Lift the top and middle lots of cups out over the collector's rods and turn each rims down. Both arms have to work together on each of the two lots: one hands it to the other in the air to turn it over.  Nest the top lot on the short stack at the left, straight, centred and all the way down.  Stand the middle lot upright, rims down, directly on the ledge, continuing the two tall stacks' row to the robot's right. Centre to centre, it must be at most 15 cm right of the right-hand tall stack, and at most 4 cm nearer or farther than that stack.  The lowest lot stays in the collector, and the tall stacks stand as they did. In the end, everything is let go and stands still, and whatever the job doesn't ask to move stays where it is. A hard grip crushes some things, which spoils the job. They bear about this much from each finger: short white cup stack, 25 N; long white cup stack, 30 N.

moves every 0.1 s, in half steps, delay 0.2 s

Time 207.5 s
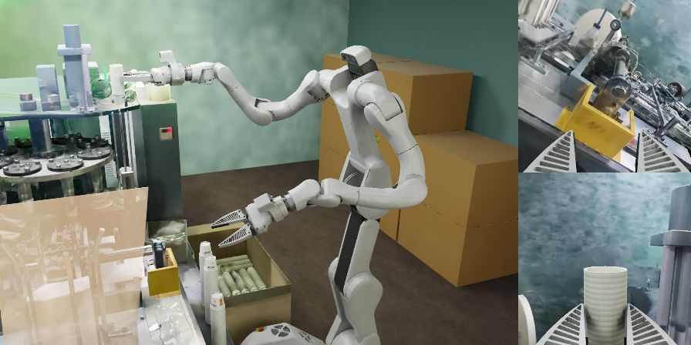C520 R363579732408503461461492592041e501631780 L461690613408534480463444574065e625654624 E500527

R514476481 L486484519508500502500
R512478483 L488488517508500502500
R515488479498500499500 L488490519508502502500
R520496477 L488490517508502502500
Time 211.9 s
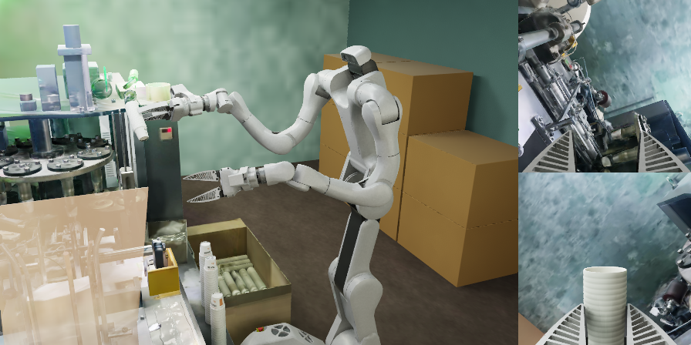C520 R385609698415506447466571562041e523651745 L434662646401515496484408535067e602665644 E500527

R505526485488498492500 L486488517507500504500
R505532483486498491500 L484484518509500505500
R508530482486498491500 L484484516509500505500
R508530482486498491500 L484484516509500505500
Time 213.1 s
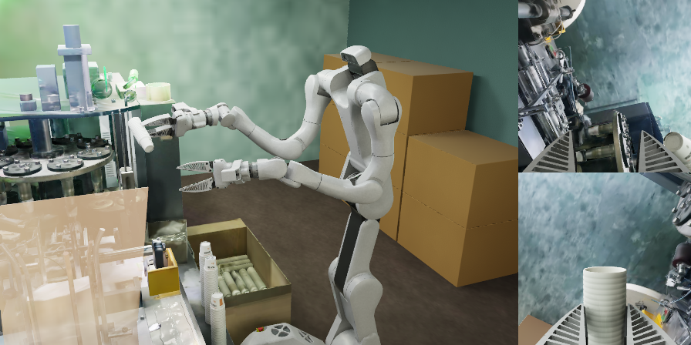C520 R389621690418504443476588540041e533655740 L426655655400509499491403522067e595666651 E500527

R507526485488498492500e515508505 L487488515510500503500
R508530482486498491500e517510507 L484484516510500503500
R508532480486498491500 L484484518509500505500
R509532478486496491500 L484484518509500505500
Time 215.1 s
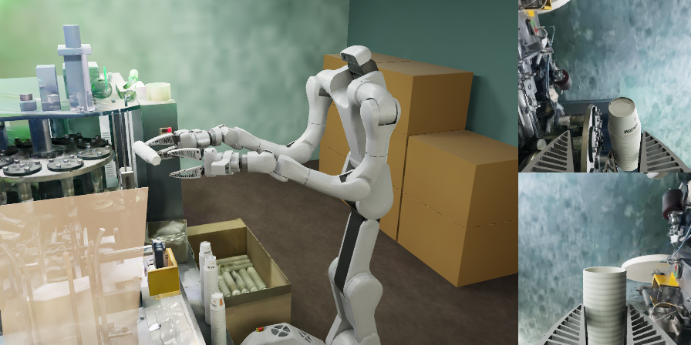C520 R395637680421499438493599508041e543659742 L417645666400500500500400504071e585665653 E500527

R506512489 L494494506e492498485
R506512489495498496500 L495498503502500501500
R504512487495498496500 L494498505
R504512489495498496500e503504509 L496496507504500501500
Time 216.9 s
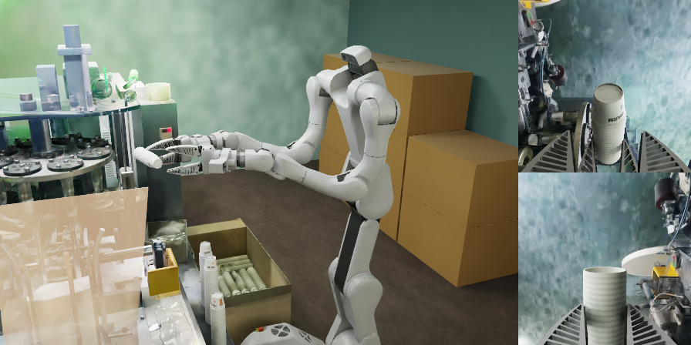C520 R396641678422498437498600500041e545660743 L415642669400499501501400500071e582665652 E500527

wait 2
L485500500
L472500502
L457496503501500503495
L455494503501500503495
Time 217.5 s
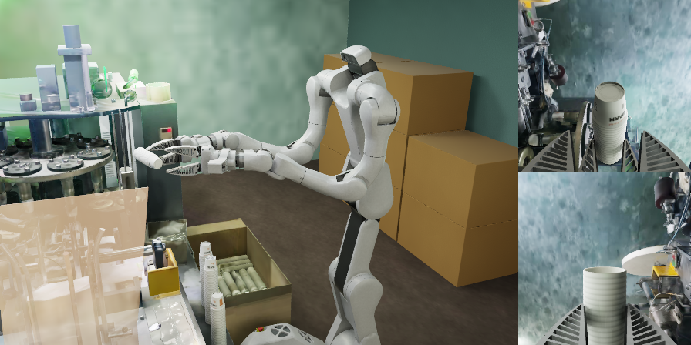C520 R396641677422498437498600500041e545660743 L413643669400499501501400500071e581664652 E500527

L458494501
L470494497
L476496497
L478496497e476490484
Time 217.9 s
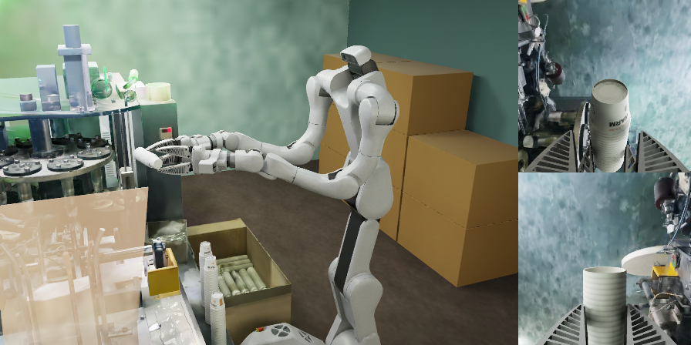C520 R396641677422499437498600501041e545660743 L406642670400498501502400500066e574662652 E500527

L480496498e476490482
L483498493
L487500496
L488500498
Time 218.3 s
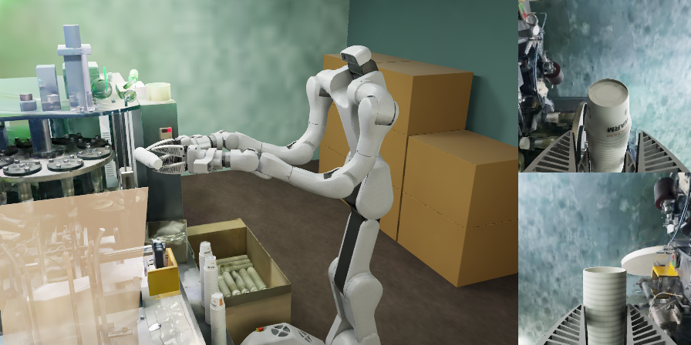C520 R396641677422499437498600501041e545660743 L402642670400498501502400499066e569660650 E500527

L488498498
L488496498
L490496499
L494498498502498501495
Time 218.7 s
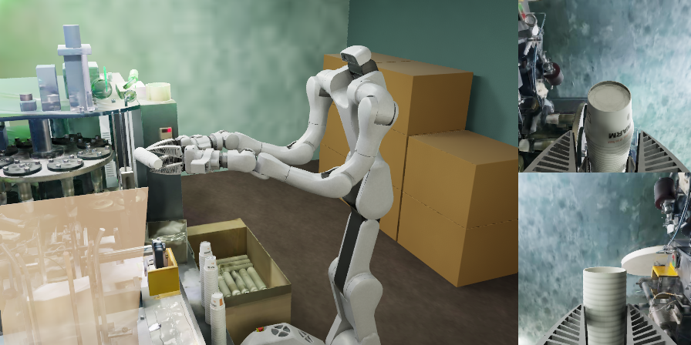C520 R396641677422499437498600501041e545660743 L399642670400498501502400500066e567659649 E500527

L499498497502498501495e495496490
L499500497500500500495e495498488
L498500493498500499495
L499498496500500500495
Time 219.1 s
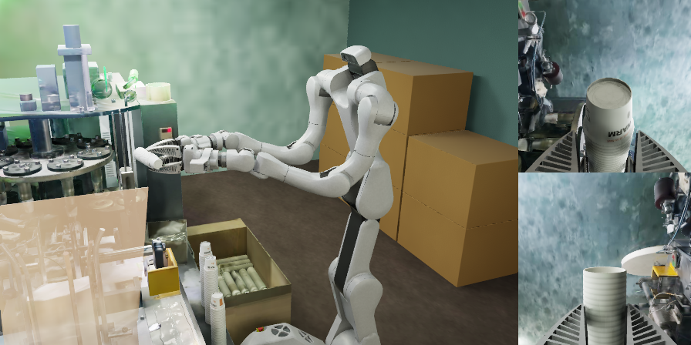C520 R396641677422499437498600501041e545660743 L398642670400498501502400499061e566659649 E500527

L499500502500500500495
L499500502500500500495
L499500502500500500495
L500500500498500499495
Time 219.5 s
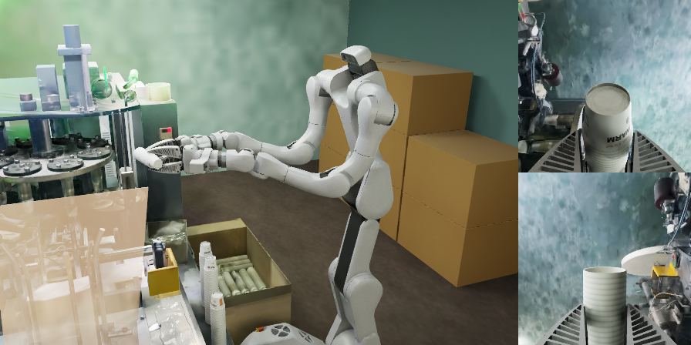C520 R396641677422499437498600501041e545660743 L398642669400498500502400499053e566659648 E500527

L500500500498500499495
L500500500498500499495
hold
L500500500500500500508
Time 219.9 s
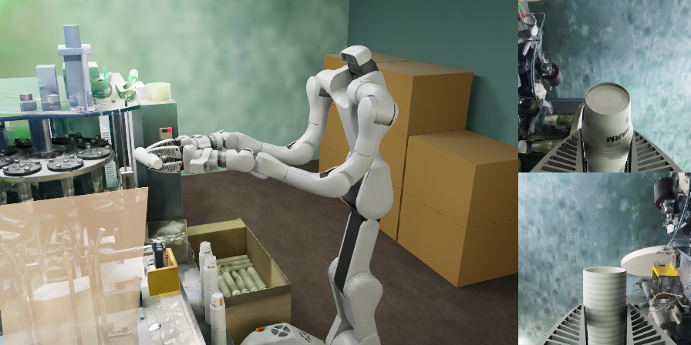C520 R396641677422499437498600501041e545660743 L398642669400497500503400499050e566659648 E500527

L499502502
L499502502
L500500500
R500500500500500500523
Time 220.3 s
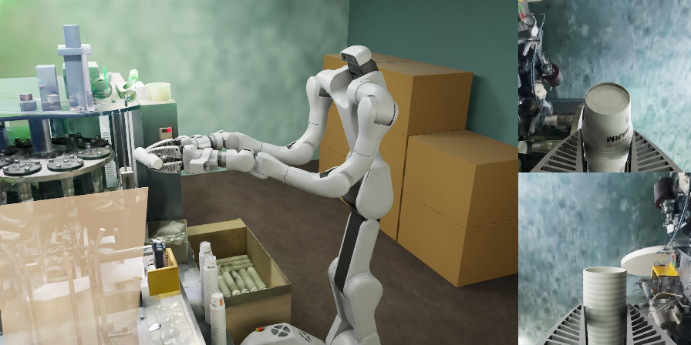C520 R396641677422499437498600501041e545660743 L398642669400498500502400499050e566659648 E500527

R500500500500500500523
R500500500500500500516
hold
hold
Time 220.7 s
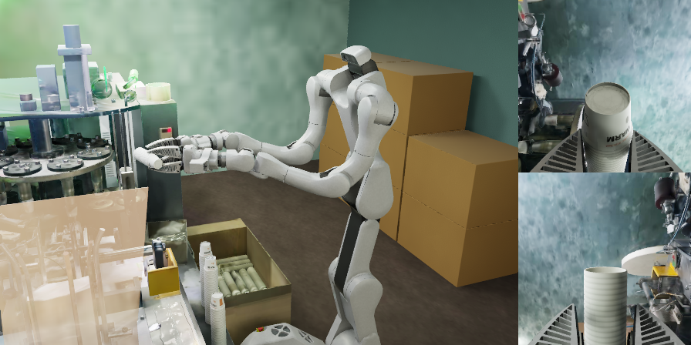C520 R396641677422498437498600501061e545660743 L398642669400498500502400499050e566659648 E500527

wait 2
R503502509 L508508496499502497500
R504502520 L516514488497502497500
R506502527 L520520483495502496500
R505502531 L519524487495502496500
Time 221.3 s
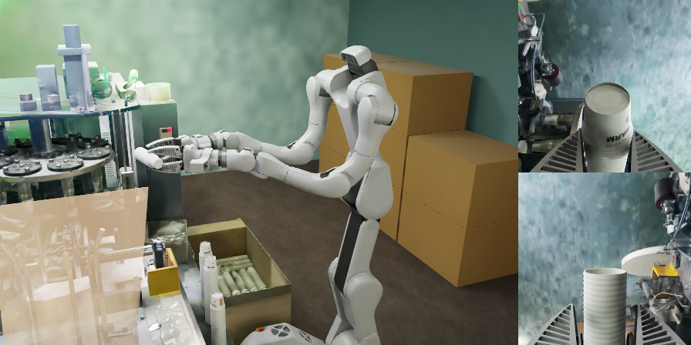C520 R397641678422499437497600501063e545661744 L399642669400498501502400500050e567659648 E500527

R504502533 L518524491493502496500
R504502533501502503500 L516526495493502496500
R504500533 L514524494493502496500
R504500535 L515524492491502495500
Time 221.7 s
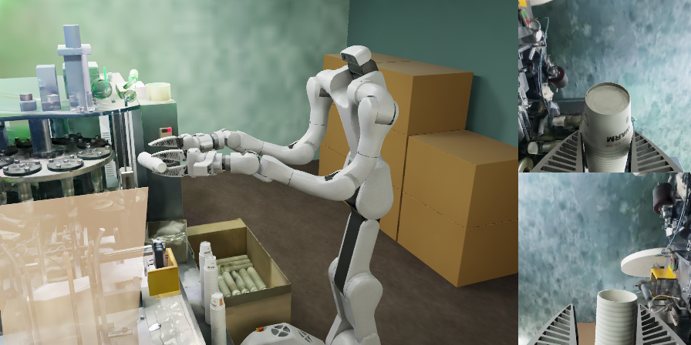C520 R398641683422499437497600501063e546662747 L403645666400500502500400504050e571660645 E500527

R504498535 L518522491491502495500
R503500524502500501500 L513518493492500498500
R501500523504502501500 L511520499490500497500
R497500529503504503500 L511522504489502494500
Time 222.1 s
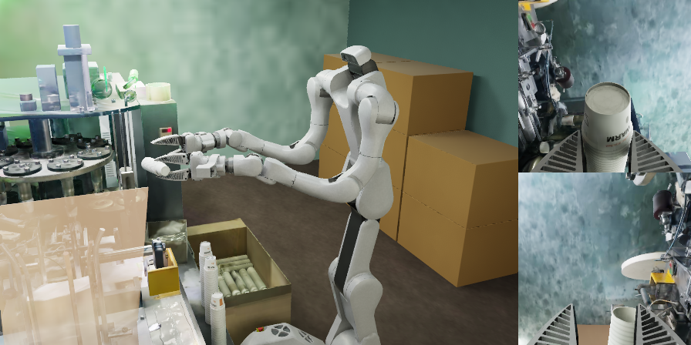C520 R399641689422498438496600502063e547663749 L406649665400502503498400509050e574661642 E500527

R496502534505506504500 L513524504489504494500
R495500536505506504500 L513524506487504494500
R494498538505506504500 L513526506487504494500
R494500538505506504500 L513526506487502494500
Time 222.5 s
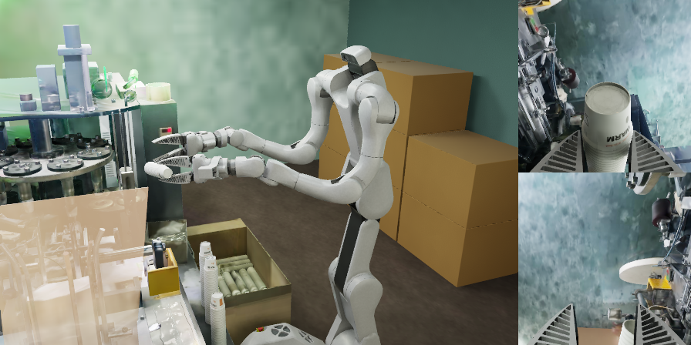C520 R399642694420499440495600505063e548663751 L408652666400505504496401515050e575661640 E500527

R496498532503506503500 L511522506491502495500
R494498532503506503500 L511520506491502495500
R493498536505506504500 L511522506489504494500
R492498539505506504500 L512526508487504494500
